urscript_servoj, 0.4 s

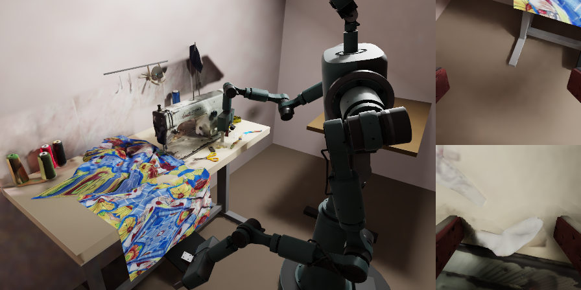R joints 155 -87 57 56 27 -100 29, 633 -366 11, 5 0 -100, 7 100 0, 64. L joints -82 -89 104 -103 18 44 -21, 553 418 -120, 66 1 -75, 0 -100 -2, 86. Base. Camera 254 1011 690, 26 -85 -45, -96 -29 0
servoj([2.7136, -1.5222, 1.0017, 0.9769, 0.4635, -1.7499, 0.5111]) # right
rq_move(66) # right
servoj([-1.4349, -1.5476, 1.8222, -1.7962, 0.3179, 0.7728, -0.3659]) # left
rq_move(0) # left
set_base([0.000, 0.000, 0.0000])

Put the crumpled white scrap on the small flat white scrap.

servoj([2.7107, -1.5343, 1.0309, 0.9734, 0.4311, -1.7536, 0.4855]) # right
rq_move(96) # right
set_base([0.000, 0.000, 0.0004])
